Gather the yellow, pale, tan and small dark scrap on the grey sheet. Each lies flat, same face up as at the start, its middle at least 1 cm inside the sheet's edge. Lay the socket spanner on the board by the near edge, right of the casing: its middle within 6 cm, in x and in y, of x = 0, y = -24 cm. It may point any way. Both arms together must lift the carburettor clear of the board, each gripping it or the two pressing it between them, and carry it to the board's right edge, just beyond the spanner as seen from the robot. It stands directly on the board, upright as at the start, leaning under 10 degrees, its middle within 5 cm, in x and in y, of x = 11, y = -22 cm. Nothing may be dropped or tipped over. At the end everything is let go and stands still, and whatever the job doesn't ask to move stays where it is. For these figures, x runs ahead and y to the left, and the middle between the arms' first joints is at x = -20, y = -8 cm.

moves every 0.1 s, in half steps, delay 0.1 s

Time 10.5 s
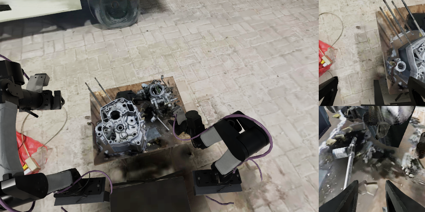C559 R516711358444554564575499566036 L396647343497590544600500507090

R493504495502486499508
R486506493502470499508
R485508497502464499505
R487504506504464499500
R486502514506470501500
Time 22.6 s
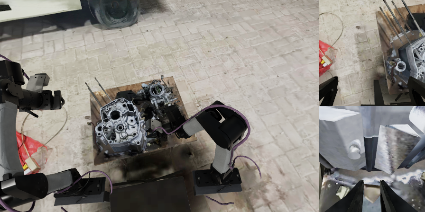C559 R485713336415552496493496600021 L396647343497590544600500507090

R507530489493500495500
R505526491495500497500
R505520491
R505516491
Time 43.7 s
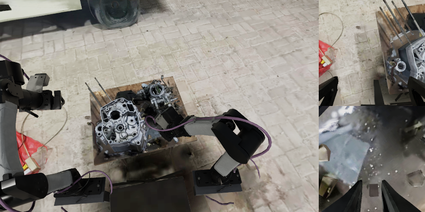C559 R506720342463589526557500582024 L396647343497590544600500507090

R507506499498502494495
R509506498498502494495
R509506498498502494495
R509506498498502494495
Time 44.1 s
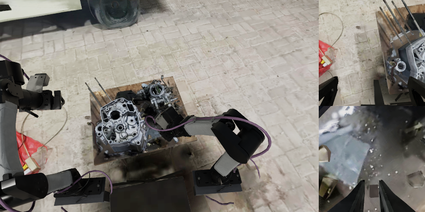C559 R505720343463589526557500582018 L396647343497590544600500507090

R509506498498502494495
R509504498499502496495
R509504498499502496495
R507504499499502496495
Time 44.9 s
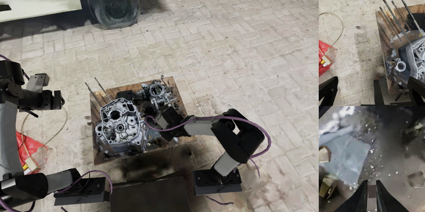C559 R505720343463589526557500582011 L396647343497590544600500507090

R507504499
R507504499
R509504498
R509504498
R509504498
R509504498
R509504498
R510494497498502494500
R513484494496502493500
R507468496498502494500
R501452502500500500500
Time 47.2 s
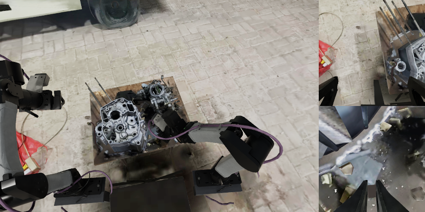C559 R498712341446577534551498586011 L396647343497590544600500507090

R447446505519494536500
R453456502517494533500
R460464502513494528500
R464468501512494524500
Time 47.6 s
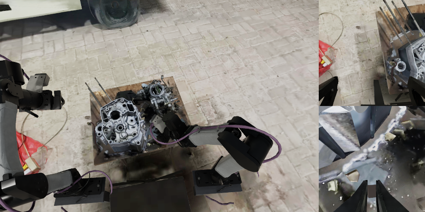C559 R495711340439570537550498587011 L396647343497590544600500507090

R466464502511494522500
R468466503509496521500
R470468501508496519500
R473472499507496518500
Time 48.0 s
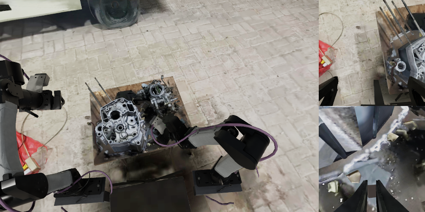C559 R494712340437569537549498587011 L396647343497590544600500507090

R474470500507496518500
R474464503507496518500
R473462504508496519500
R473462504510496518500
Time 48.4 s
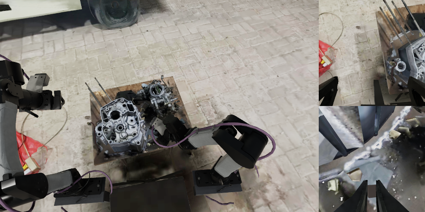C559 R494714339437569536549498587011 L396647343497590544600500507090

R474462506508498516500
R474462506508498516500
R475466505507498515500
R481470505506498513500
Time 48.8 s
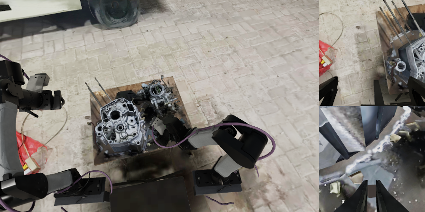C559 R493712339435566537548499588011 L396647343497590544600500507090

R488476505505498509500
R493482504502500506500
R497488503
R498496501
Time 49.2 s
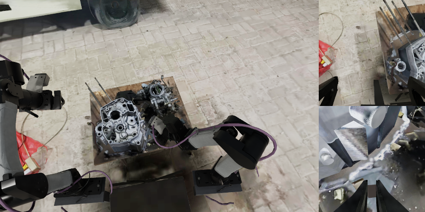C559 R491709339431563537547499588011 L396647343497590544600500507090

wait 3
R486504511503500500500
R471506521505500503500
R472506520505500503500
R476518517
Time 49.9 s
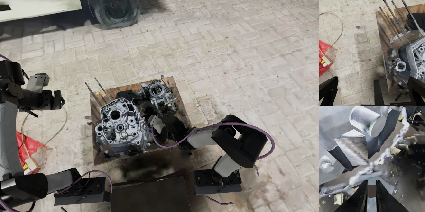C559 R489709341430561538547499588011 L396647343497590544600500507090

R483522514
R485522513
R492524509
R496520508
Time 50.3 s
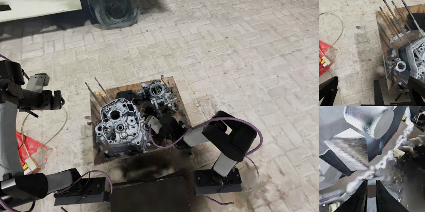C559 R486712342430561537546499589011 L396647343497590544600500507090

R498522507502502499500
R502526506499502496500
R505528503498502494500
R507530502498502494500
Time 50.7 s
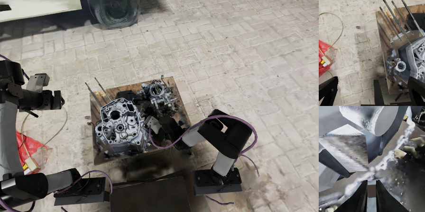C559 R485714342429560537546499589011 L396647343497590544600500507090

R507530502498502494500
R507526502499504496500
R507520502
R507516502
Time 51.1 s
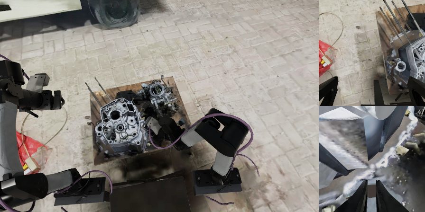C559 R485716342430561537546499589011 L396647343497590544600500507090

R508518501
R509520498498502494500
R509520498498502494500
R509518498498502494500
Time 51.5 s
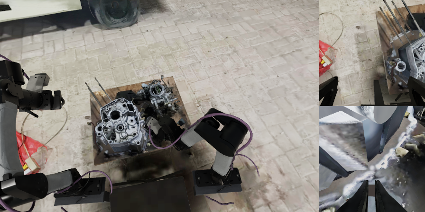C559 R485716342430561537547500588009 L396647343497590544600500507090

R507512499
R506508498
R504506499
R503506497
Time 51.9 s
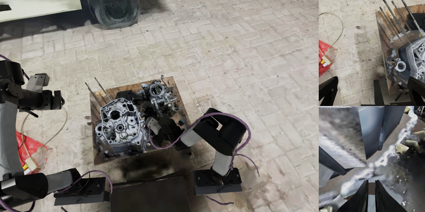C559 R486717342431562538547499588009 L396647343497590544600500507090

R503504497
hold
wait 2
R502502499499500498514
R502502499500500500510
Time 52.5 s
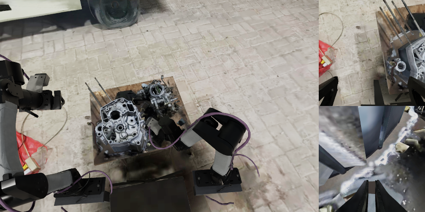C559 R486718342431562538547499588012 L396647343497590544600500507090

hold
hold
R497498503
R497496503
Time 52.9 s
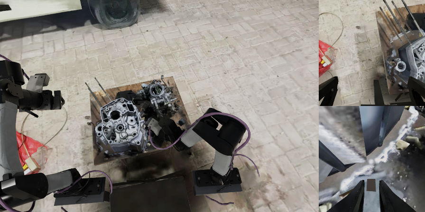C559 R487718342432563537547499588019 L396647343497590544600500507090

R497496503
R497480503503498503500
R497464505502498506500
R497454518507500512500
R496444529512500518500
R497454534514502520500
R500462538515502519500
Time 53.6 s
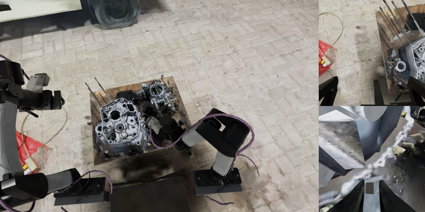C559 R486715343430560539548499588019 L396647343497590544600500507090

R499470537514502517500
R498480538514502517500
R496488537513502515500
R495490541513502515500
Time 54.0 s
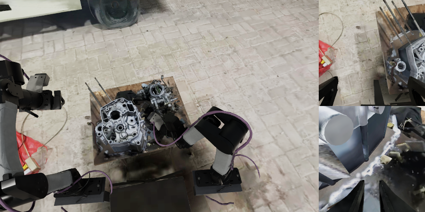C559 R487712349427553544551498586019 L396647343497590544600500507090

R489492543509504514500
R483494545507506512500
R477492545506508513500
R484486534506506511500
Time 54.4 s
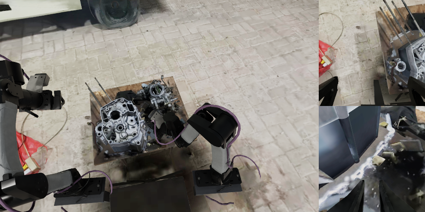C559 R486716353427550547553498585019 L396647343497590544600500507090

R486488530505506509500
R486488527504506507500
R483494527502506506500
R485496525501506504500
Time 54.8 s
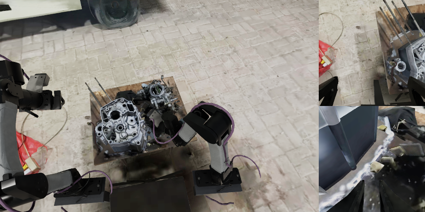C559 R484716356427548548554499584019 L396647343497590544600500507090

R486498524501506504500
R486498524501506504500
R490500519500506503500
R491494515501506504500
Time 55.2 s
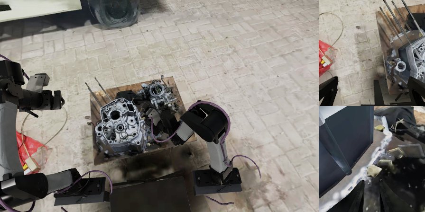C559 R483718358428549549556500583019 L396647343497590544600500507090

R493490514
R493492511
R493490511
R492490509
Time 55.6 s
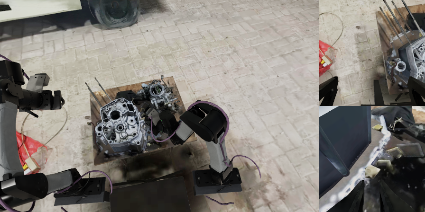C559 R483718359428549550557501582019 L396647343497590544600500507090

R494490508
R497492505
R497496503
hold
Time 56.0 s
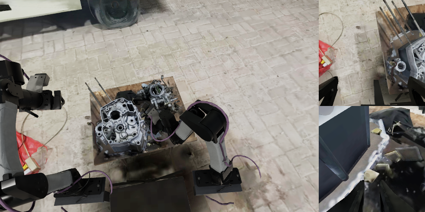C559 R482717360428547551558501582019 L396647343497590544600500507090

hold
hold
hold
hold
R502502499499498498516
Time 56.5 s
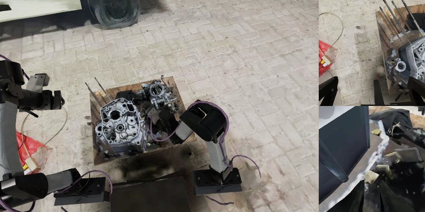C559 R482716360428547551558501581019 L396647343497590544600500507090

R502502499499498498516
R502502499499500498509
hold
hold
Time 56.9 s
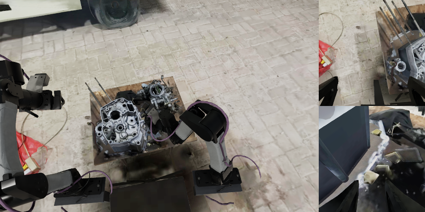C559 R482716360428547551558501582035 L396647343497590544600500507090

hold
R491504505502492499500
R482506507502488499500
R484506508502488499500
R487512503502488499500
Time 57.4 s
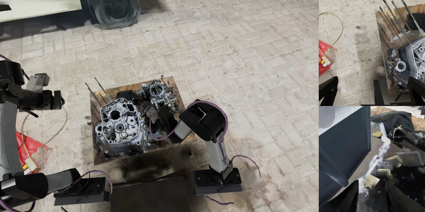C559 R479716361427546550556500583035 L396647343497590544600500507090

R491516502500490497500
R492516506500490497500
R494516508502492499500
R496516508500492500500
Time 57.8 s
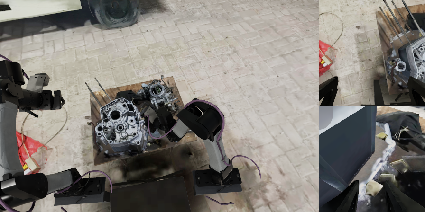C559 R477717362425546547553499585035 L396647343497590544600500507090

R499518506
R501510504
R501506502
R503506500
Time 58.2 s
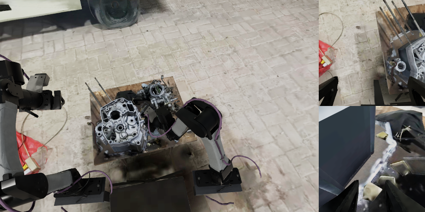C559 R476719363424546545551500586035 L396647343497590544600500507090

R503506500
R503506500
R503506500
R503506500
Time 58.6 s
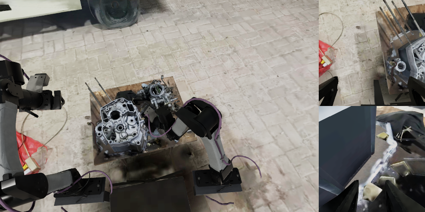C559 R476719363423546544550500587035 L396647343497590544600500507090

R503506500
R503506500
R504506499
R504506499
R504506499
R504506499
R504506499
R504506499
R504506499
R503506497
R503506497
R503506497
R503506497
R503504497
R503504497
R503506497
R503506497
R502504499
R502506499499500498495
R502506499499500498495
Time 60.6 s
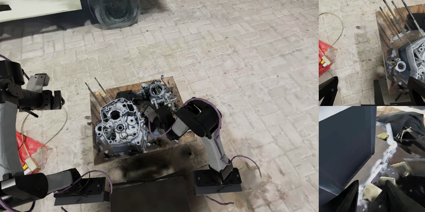C559 R476719363423545544549500587034 L396647343497590544600500507090

R502506499499502498495
R502506499499502498495
R503506500499502498495
R503506500499502498495
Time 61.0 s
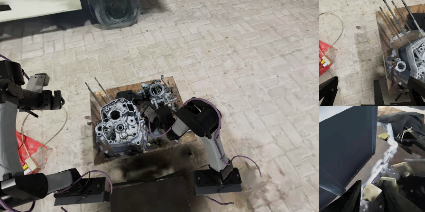C559 R476719363422545544549500587027 L396647343497590544600500507090

R504506499499502498495
R503506497497502497495
R503506497497502497495
R503506497497502497495
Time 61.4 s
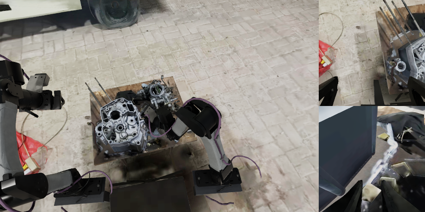C559 R476719363422545544549500587024 L396647343497590544600500507090

R502506499499502498508
R502506499
R503506497
R504506499
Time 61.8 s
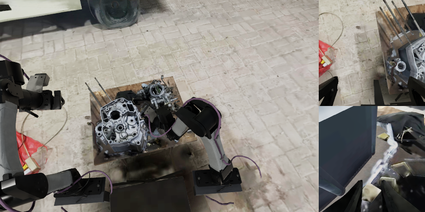C559 R476719363422545544549500587024 L396647343497590544600500507090

R503506500
R503506500
R502506499
R502506499
R512492498499508498500
R520480499500518500500
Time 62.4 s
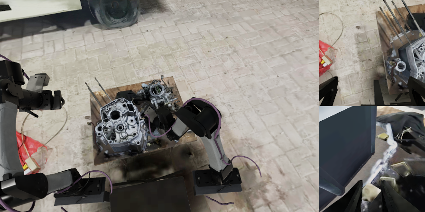C559 R476719363423545545550500587024 L396647343497590544600500507090

R531474485499516498500
R533472471497512497500
R531466456497498497500
R526460450497486497500
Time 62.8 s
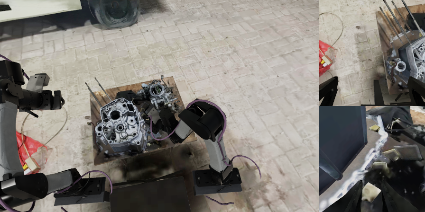C559 R483719360429549550558499582024 L396647343497590544600500507090

R522454451499484498500
R515448459501486502500
R503444466504488507500
R495440475506488511500
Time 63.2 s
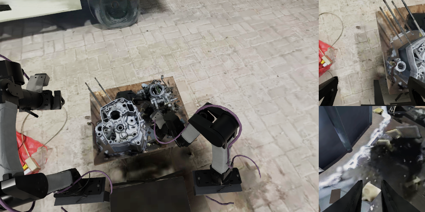C559 R491719352433558546557499582024 L396647343497590544600500507090

R485440489509488514500
R478438492510488515500
R474436493512488518500
R471434490512488518500
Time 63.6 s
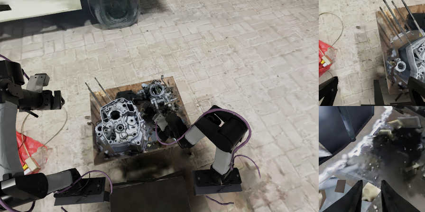C559 R495719349435562544557500582024 L396647343497590544600500507090

R471434490515488519500
R468432490515488519500
R467432491516488520500
R465432498515490521500
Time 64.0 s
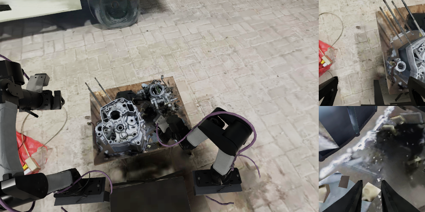C559 R496719346436563543556500583024 L396647343497590544600500507090

R463432505516490523500
R461432509516492523500
R459432510516492523500
R459432510516490523500
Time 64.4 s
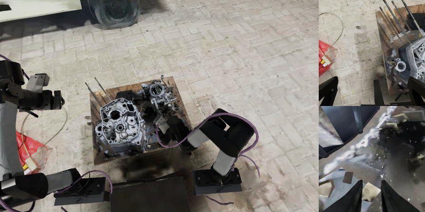C559 R496719344436564542555500583024 L396647343497590544600500507090

R459432510516490523500
R463438512515492521500
R468450511512494518500
R475462510510494515500
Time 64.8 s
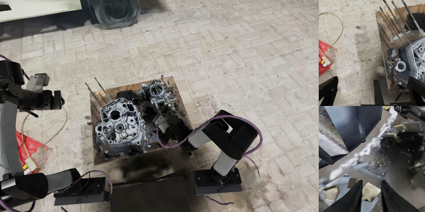C559 R494714345432559544554499584024 L396647343497590544600500507090

R482474510506496511500
R488482507505498506500
R497490505
R500496503
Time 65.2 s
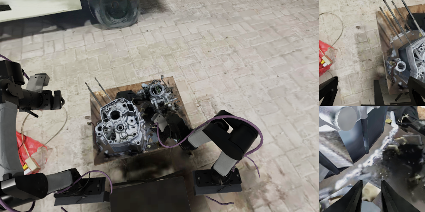C559 R491710345428554544552500586024 L396647343497590544600500507090

R501500502
R503504500
R503504500
R503504500
R503504500
R503504500
R503504500
R503504500
R503504500
R503504500
R503504500
R503504500
R513514494493508488500
R524524488486512480500
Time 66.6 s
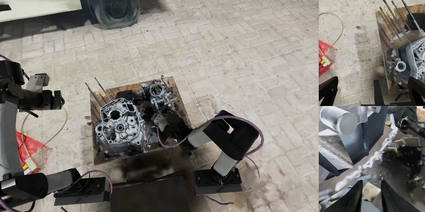C559 R491710346428554544552499586024 L396647343497590544600500507090

R524524488486512480500
R523520484484512480500
R523522481482514478500
R517516483486510483500
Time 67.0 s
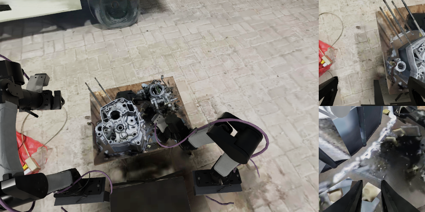C559 R494712344435562544555498583024 L396647343497590544600500507090

R513516484487508487500
R511516488488508489500
R504514489491506492500
R498510494496504498500
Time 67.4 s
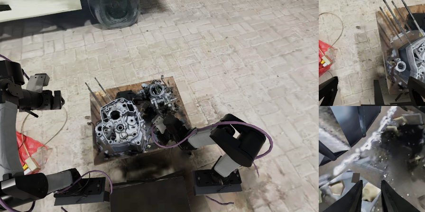C559 R496714342441568543558498582024 L396647343497590544600500507090

R499514496496502498500
R502520496
R503524495495502497500
R503520495495502497500
